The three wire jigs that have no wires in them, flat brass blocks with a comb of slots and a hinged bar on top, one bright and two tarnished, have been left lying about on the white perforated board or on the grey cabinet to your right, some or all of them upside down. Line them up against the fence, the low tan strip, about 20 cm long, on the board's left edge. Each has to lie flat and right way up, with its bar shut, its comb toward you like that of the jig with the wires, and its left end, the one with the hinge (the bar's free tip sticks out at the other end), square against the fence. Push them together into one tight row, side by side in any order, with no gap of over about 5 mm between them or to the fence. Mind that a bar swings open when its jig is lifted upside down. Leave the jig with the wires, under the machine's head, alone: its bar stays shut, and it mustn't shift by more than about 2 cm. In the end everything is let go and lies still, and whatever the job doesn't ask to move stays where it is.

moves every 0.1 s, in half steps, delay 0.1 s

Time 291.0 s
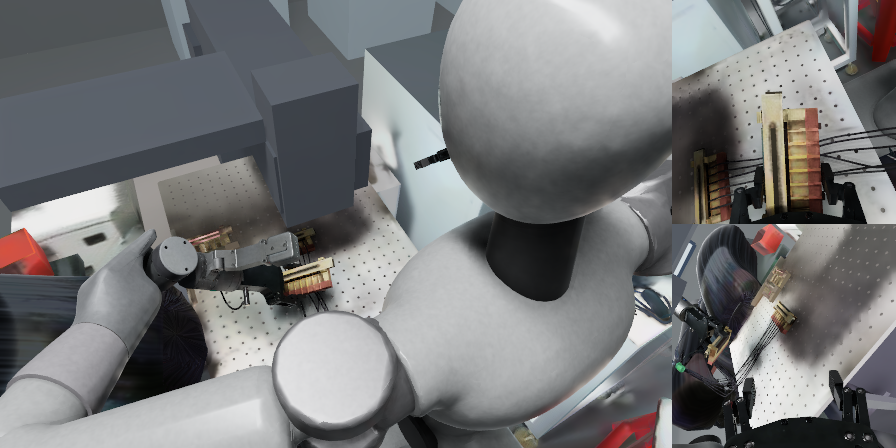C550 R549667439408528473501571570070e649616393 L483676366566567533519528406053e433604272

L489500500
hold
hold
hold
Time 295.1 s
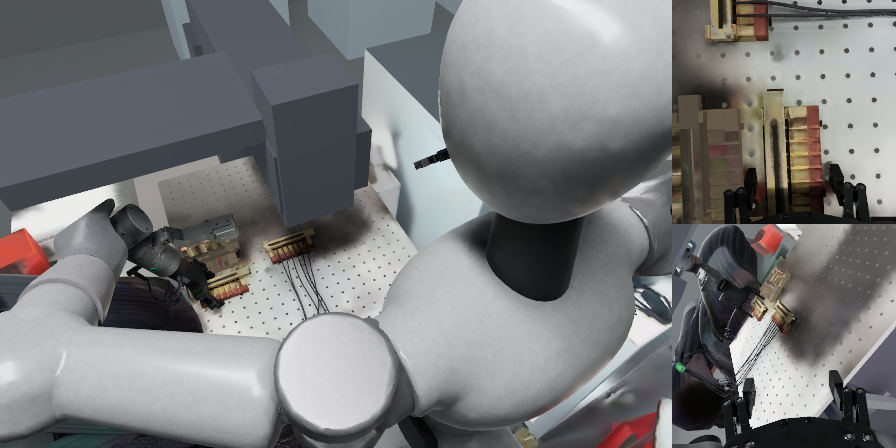C550 R549667439408528473501571570070e649616393 L440698376537591518543500410069e432600297

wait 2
L505496502513494506500
L508492506526488511500
L507486503527486512500
L507486505527486512500
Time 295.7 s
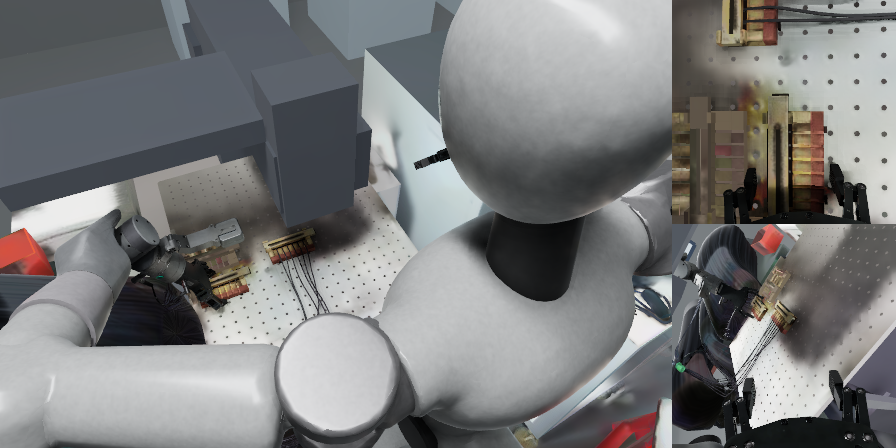C550 R549667439408528473501571570070e649616393 L441698377530590531548513413069e431600290

L501490512520492509500
L496494514511496505500
L490496524505498504500
L487498525
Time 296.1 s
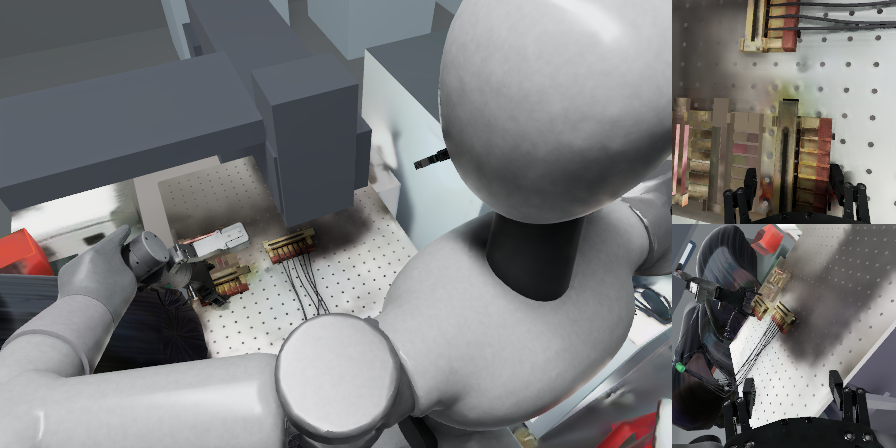C550 R549667439408528473501571570070e649616393 L441696379523587543551526418069e431600283

L489498521
L489498519
L487498525
L489498519
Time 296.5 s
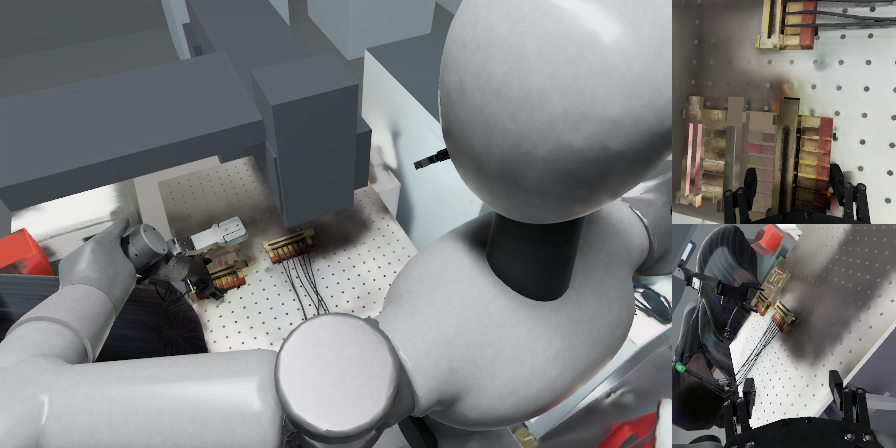C550 R549667439408528473501571570070e649616393 L439696383523587543552527419069e431600287

L498490504
L505482489
L505474485
L505474485
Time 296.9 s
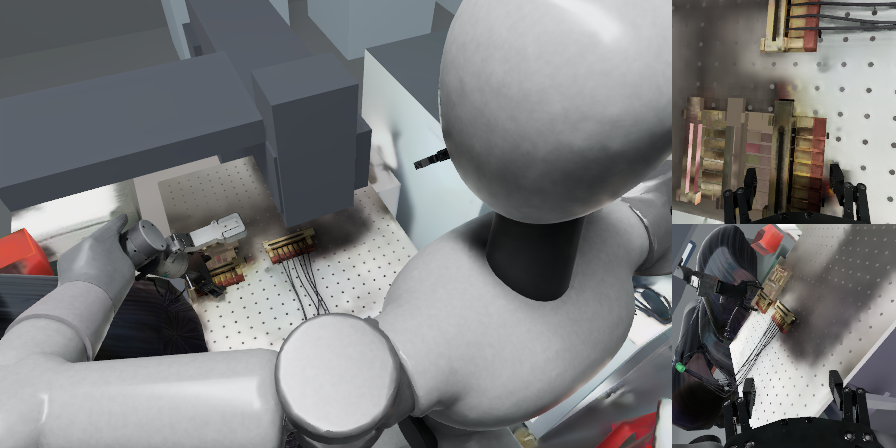C550 R549667439408528473501571570070e649616393 L439694383523587543551527418069e431600286

L505476485
L502484490
L500484489
L501482483
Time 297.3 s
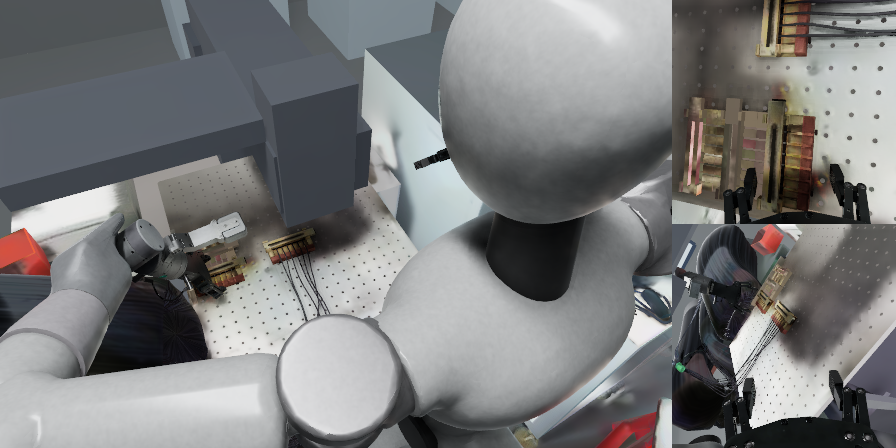C550 R549667439408528473501571570070e649616393 L440691380523587543551527419069e432599281

L500478480
L501478478
L502478481
L501486487
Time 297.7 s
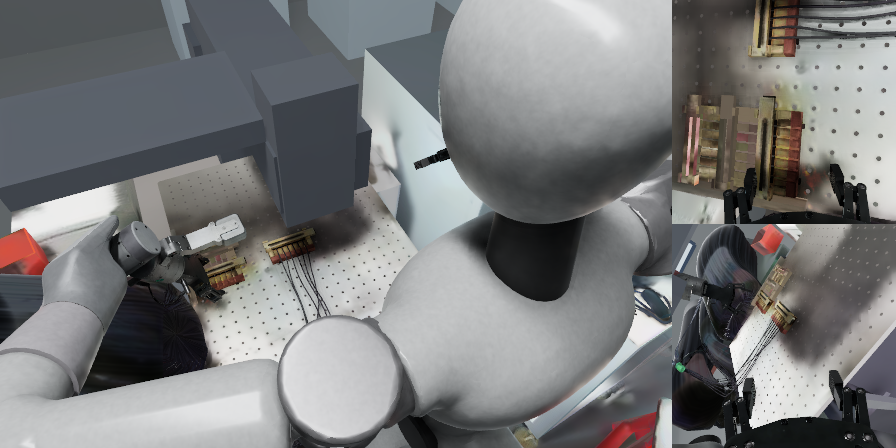C550 R549667439408528473501571570070e649616393 L441687375523587543551527418069e432598276

L497492497
L498496499
L497498501
hold
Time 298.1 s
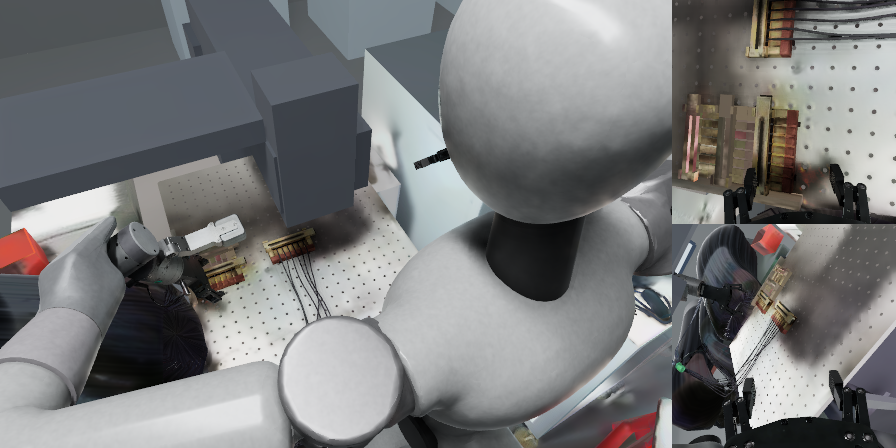C550 R549667439408528473501571570070e649616393 L441686374523587543551527419069e433598274

hold
hold
hold
hold
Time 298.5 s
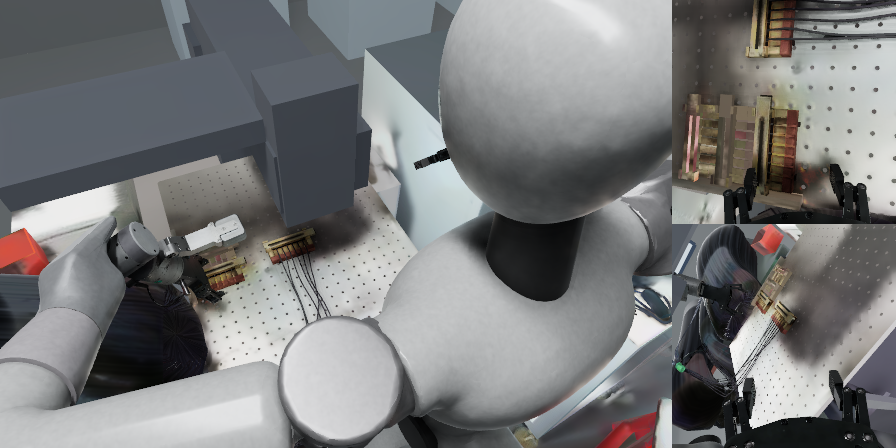C550 R549667439408528473501571570070e649616393 L441686374523587543551527419069e433598274

hold
hold
hold
hold
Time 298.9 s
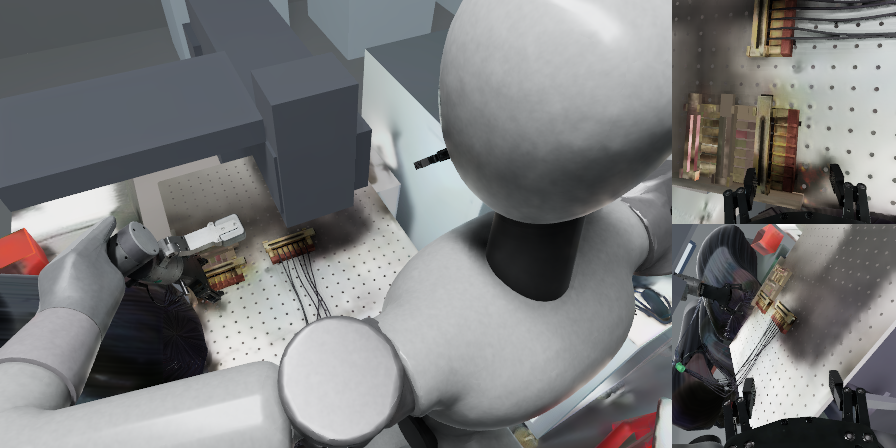C550 R549667439408528473501571570070e649616393 L441685374523587543551527419069e433598274

hold
hold
hold
hold
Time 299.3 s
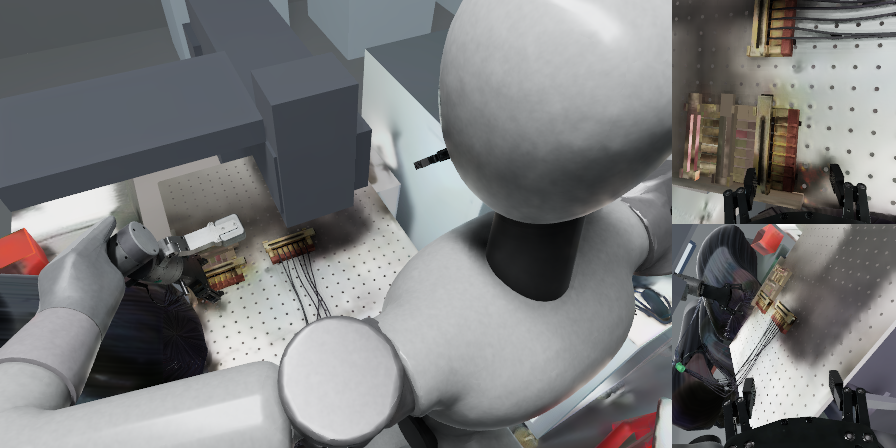C550 R549667439408528473501571570070e649616393 L441685374523587543551527419069e433598274

done
